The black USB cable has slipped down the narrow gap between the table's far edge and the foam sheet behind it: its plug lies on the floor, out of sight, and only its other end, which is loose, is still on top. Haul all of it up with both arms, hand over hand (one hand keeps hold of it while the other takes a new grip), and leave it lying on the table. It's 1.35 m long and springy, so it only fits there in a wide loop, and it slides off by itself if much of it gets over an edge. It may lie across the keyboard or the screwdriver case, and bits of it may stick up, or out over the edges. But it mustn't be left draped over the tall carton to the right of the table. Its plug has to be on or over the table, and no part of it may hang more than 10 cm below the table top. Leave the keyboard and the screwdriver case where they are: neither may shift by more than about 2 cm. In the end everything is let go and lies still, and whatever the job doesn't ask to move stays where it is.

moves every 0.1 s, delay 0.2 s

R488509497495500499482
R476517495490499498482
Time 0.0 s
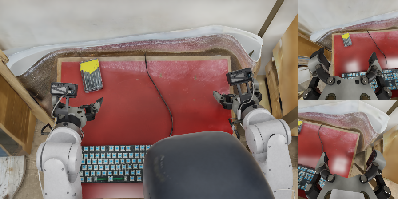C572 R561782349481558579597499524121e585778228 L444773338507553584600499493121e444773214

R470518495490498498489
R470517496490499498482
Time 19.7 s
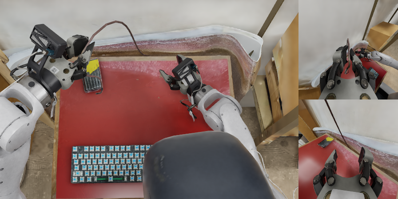C572 R509788372436517575576499565069e577776251 L464694342562517577578500437004e405746251

R468502516501500502494
R469500514
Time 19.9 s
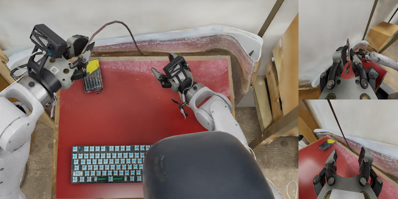C572 R503789375435516575576499565068e573775254 L464694342562517577578500437004e405746251

R475501515500500501489
R481501515500500500490
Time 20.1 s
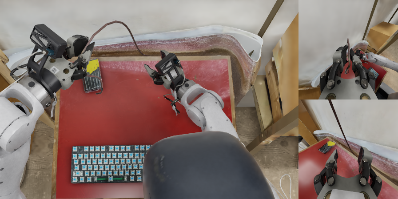C572 R497789378435514575575500566064e569774258 L464694342562517577578500437004e405746251

R484501514500500500494
R488500512
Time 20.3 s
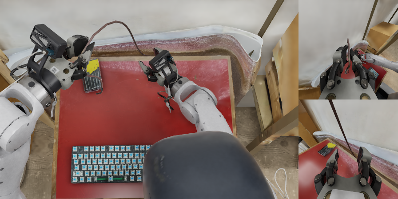C572 R492790381435514575575500566058e566772262 L464694342562517577578500437004e405746251

R490500509
R493500507501500500493
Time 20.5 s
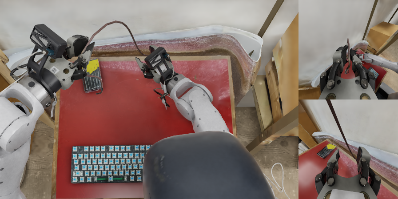C572 R489790383435514575576500566055e564770265 L464694342562517577578500437004e405746251

R494500506501500500493
R495500506
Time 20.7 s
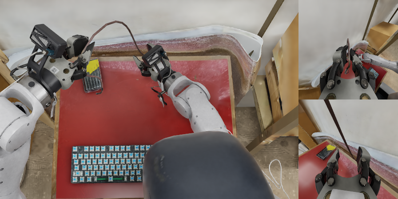C572 R488791385435514575575500566053e562769267 L464694342562517577578500437004e405746251

R495500506
R495500506
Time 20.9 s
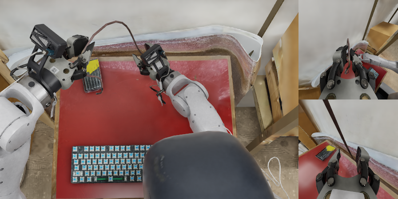C572 R486791386435514575575500566049e561768268 L464694342562517577578500437004e405746251

R495500506
R497499504
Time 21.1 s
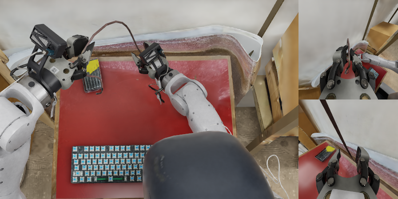C572 R486791387435514575575500566048e561767270 L464694342562517577578500437004e405746251

R499499501
hold
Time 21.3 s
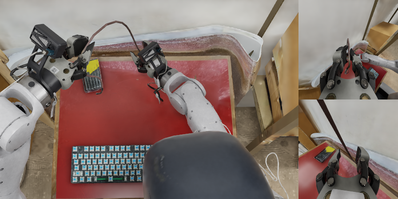C572 R485791388435514575575500566048e560766271 L464694342562517577578500437004e405746251

hold
R502499498500500500483
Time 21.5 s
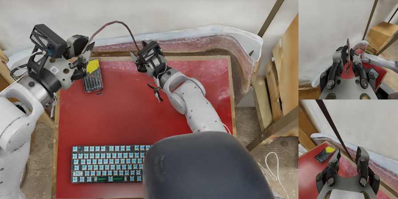C572 R485791388435514575575500566048e560766271 L464694342562517577578500437004e405746251

R503499496500500500483
R503500498500501500460
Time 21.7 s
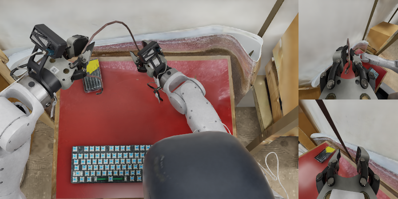C572 R485791388435514575575500566045e560766271 L464694342562517577578500437004e405746251

R502501499500501500466
R501500500500500500480
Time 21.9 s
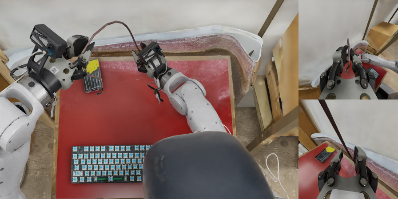C572 R485791388435514575576500566026e560767270 L464694342562517577578500437004e405746251

hold
hold
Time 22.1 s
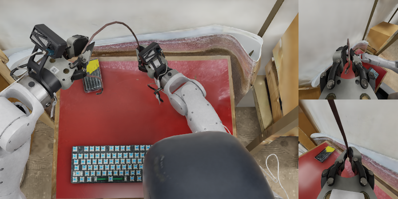C572 R485791387435514575576500565005e560767270 L464694342562517577578500437004e405746251

hold
hold
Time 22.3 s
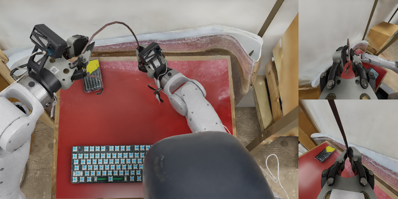C572 R485791387435514575576500565005e560767270 L464694342562517577578500437004e405746251

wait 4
R505487500 L500506501
R510475499 L501511501499499501496
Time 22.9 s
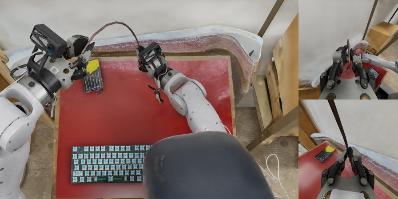C572 R485791387435514575576500565005e560767270 L464694342562517577578500437004e405746251

R514466500 L501513501
R515466499501500502496 L502511501
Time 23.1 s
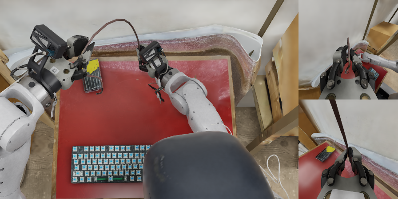C572 R486788387435514575575500566005e561768269 L464695342562517577578500437004e405747250

R515465499 L501510501
R511478500 L501507500
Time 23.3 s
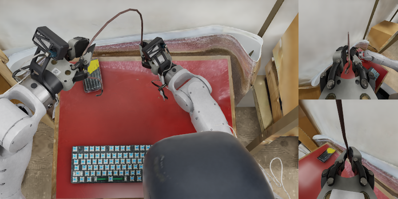C572 R489781387435514575575500566005e563769268 L464697343561518577578500438004e405747249

R510477500 L501507501
R512473499501501500496 L501508501
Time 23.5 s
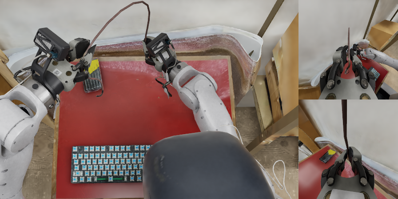C572 R491775387435513575575500566005e564769267 L464699343561518577578500438004e405748248

R515463500 L501510501
R511476500 L501507501
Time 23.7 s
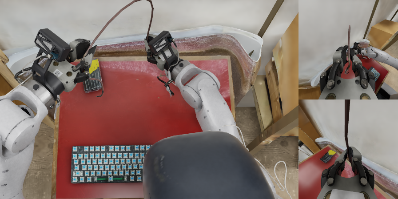C572 R493771387435513575575500566005e565770267 L464700343561518577578500438004e406749247

R511476500501500501496 L501507501
R513471500 L501508501499499501496
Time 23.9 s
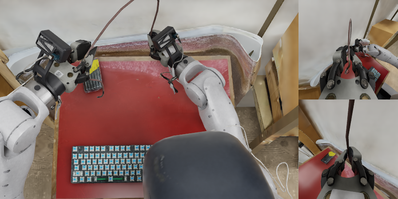C572 R496764387435512575576500565005e566770267 L464701343561518577578500438004e406750246

R516463501502500502496 L501510501
R510473501 L502507500
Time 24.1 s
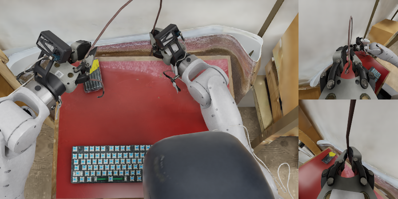C572 R497760386435513575575500566005e567770267 L464702343561518577579500438004e406750246

R510476500 L501508500
R512470498 L502509501
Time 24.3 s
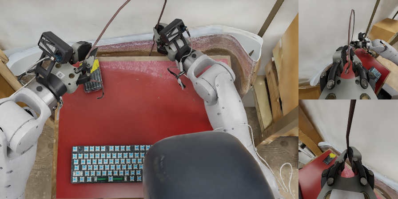C572 R500753386434511575575500566005e567769268 L464704343560519578579500439004e406751245

R516461499 L501510501
R511473500 L501507500
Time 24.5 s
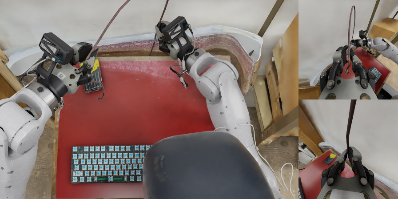C572 R502749386434511575575501566005e568769269 L464705344560519578579500439004e406751245

R510475497 L501507501
R512472493 L501508501
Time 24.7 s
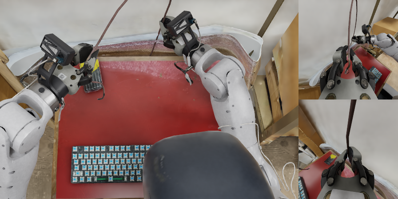C572 R504742386434511575575501566005e568768270 L464707344560519577579500439004e407752244

R515462492501500501496 L501510501499499500496
R511474496 L501508501
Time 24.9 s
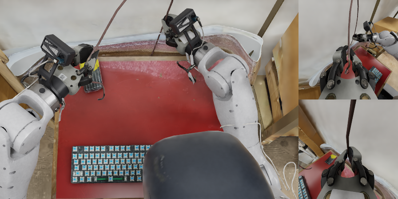C572 R506738385434511574575501566005e569768271 L465708344560519578579501439004e407752243

R510476493501499500496 L502507500
R511474487 L502508501
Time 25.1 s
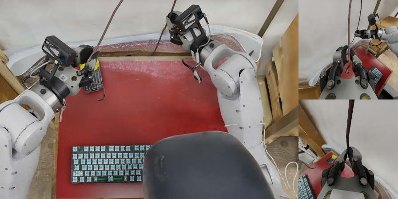C572 R509732383434511574575501566005e569767272 L464710344560519578579500439004e407753242

R514465484500499499496 L502510501499500501496
R509477490 L501508500
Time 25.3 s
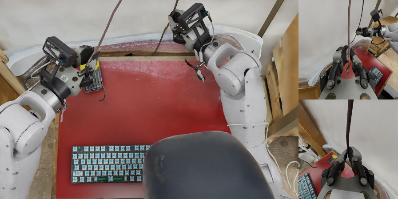C572 R510728381433512573574501567005e570766273 L465711344559519578580500439004e407753242

R509477489501499500496 L501508500
R510476482499498499496 L501509501
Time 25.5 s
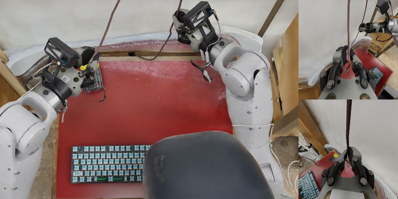C572 R512722378432513573573500568005e570766274 L465712344559520578580500439004e408754241

R512470481500499499496 L501509501
R509478487 L501507501
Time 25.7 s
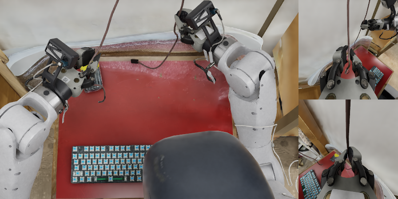C572 R514719375431514571572501569005e571765275 L465713344559520578580501440004e408754240

R507483489500499500496 L501506501
R506485489 L501506501
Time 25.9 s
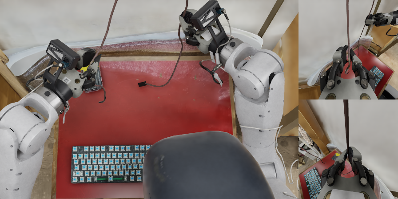C572 R516713371431514571572500570005e572764277 L465715345559520578580501440004e408755240

R507483491500499500496 L501506501
R505487492e513494508 L501505500499500500496
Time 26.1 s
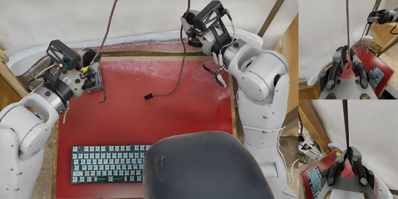C572 R517711369430515570571500571005e572763278 L465716345559520578580501440004e408755239

R505489494500500500496e516494507 L501505500
R504493495 L501504500
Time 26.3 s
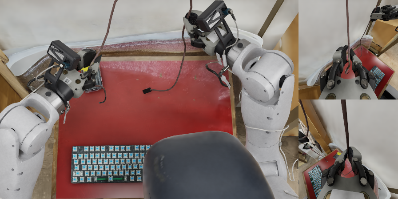C572 R518708367429516569570501571005e573762279 L465716345559520578580501440004e408755239

R503494496500500499496 L501503500
R502494496 L501503500
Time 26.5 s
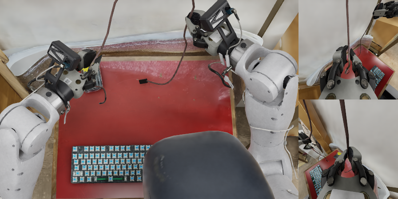C572 R519706366429516569570501571005e576761280 L465717345559520578580500440004e408755239

R502493496e517494505 L501503501
R503493496499500500496e521493505 L501503501
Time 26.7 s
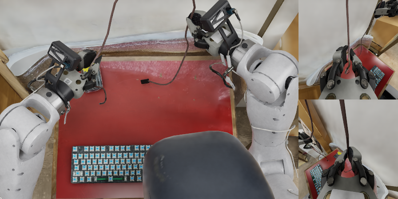C572 R519705365429517569570500572005e577761280 L465717345559520578580500440004e408755238

R504496498 L501503500
R501497499 L501502500
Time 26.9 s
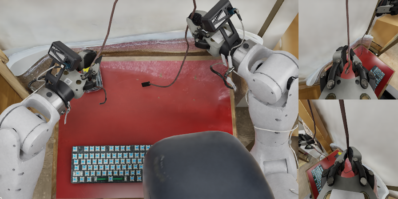C572 R519704364429517568570501572005e580760281 L465718345559521578580500440004e408756238

hold
hold
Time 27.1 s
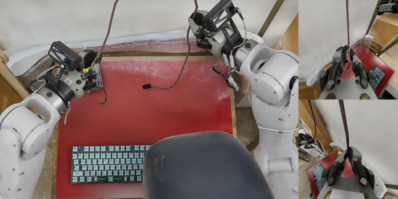C572 R520703364429517569570501572005e582759282 L465718345559521578580500440004e408756238

hold
hold
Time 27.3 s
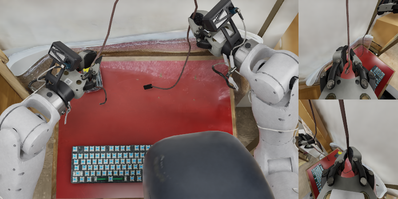C572 R520703363429517569570501572005e582759282 L465718345559521578580500440004e409756238

hold
R497507487498500498496 L502512499498498501496
R493514474496500496496 L505524497497496502496
R491518468496500495496e518504491 L508531495497496502496
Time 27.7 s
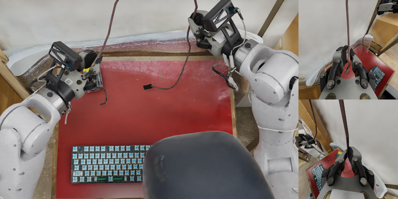C572 R520703363430518569570501572005e582759282 L465719345558521578580500440004e409756238

R495511481498500497496e524499495 L506519496
R496513481498501495496 L506519497498498500496
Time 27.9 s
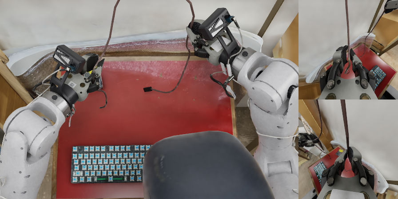C572 R518706357430522568570501571005e583760280 L466724345555523580582501443004e409757236

R495517475496501495496 L506524497498497501496
R491518467495500495496e521497495 L508532495496497501496
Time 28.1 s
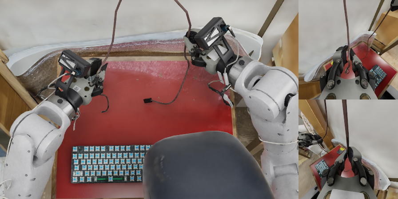C572 R517709353431525568570501571005e587760279 L467728344554525580583501444004e410759233

R495512481497500497496e526492499 L505519496497498500496
R498517485498501494496 L504519496497498501496
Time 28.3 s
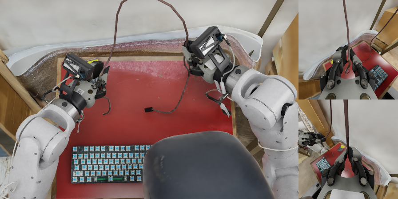C572 R516712347432529567571501571005e590760278 L468733344552527581584501446004e411760231

R499526483495502493496 L503525497497496502496
R496530477493501493496e521494495 L506532496496496501496
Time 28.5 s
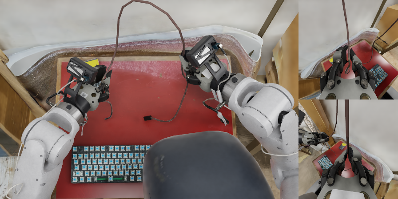C572 R515715343433533567571501570005e594759278 L469737343550528582585500448004e412761229

R501533488493501494496e527491494 L504531495496496501496
R507536499495502493496 L501531495495496502496
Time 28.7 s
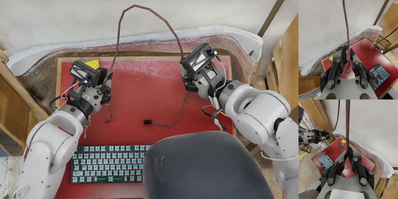C572 R514720339436539566572501569005e597758277 L470743343547531583587500450004e413762227

R510538504493503493496 L500531496494495502496
R510538509493502494496e521492494 L497531496494495502496e509506490
